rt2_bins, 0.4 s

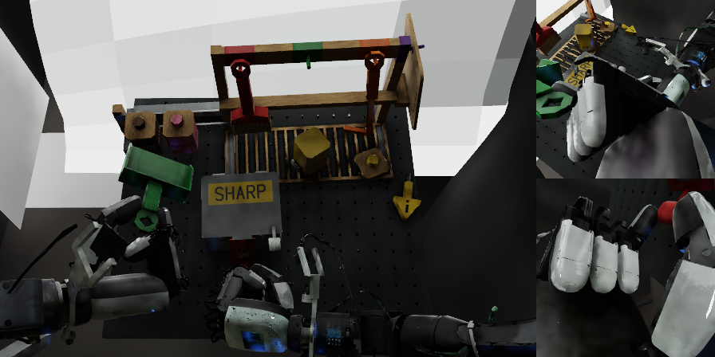R 361 34 48, 40 24 -88, 20 -96 -16, 17, tips 52 100 73, 53 58 77, 28 80 14, 41 79 -2, 54 79 -14. L 402 145 229, 87 -1 -48, -25 -87 -43, 18, tips 39 -95 72, 39 -51 74, 23 -73 15, 37 -72 0, 53 -72 -12. Camera 147 -12 851, 43 0 -90, -4 -100 -2

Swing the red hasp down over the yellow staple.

0 139 129 115 129 128 128 255 128 128 128 128 128 128 128 128 128 128 128 128 128 128 128 128 128 128 128 128 128 255 128 128 128 128 128 128 128 128 128 128 128 128 128 128 128
